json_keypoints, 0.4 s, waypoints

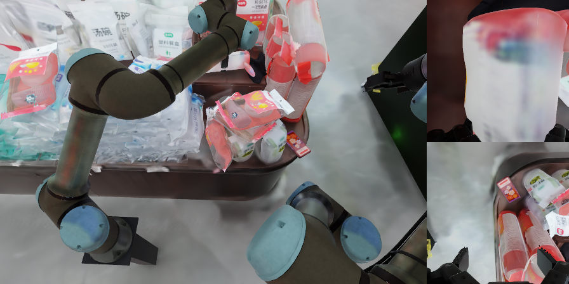R 371 -440 538, 47 1 -88, 1 100 1, 87. L 694 8 319, 0 0 -100, -99 -11 0, 74. Camera -120 27 1046, 50 1 -86, 4 -100 1
{"right": {"points": [314.4, -440.9, 644.4, 370.1, -493.8, 537.7, 371.0, -386.6, 539.0]}, "left": {"points": [694.4, 8.5, 438.5, 647.5, 2.9, 318.6, 741.1, 13.1, 318.5]}}

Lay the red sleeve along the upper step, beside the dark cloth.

{"left": {"points": [694.3, 8.7, 436.4, 640.8, 2.5, 316.6, 747.5, 14.1, 316.3]}}
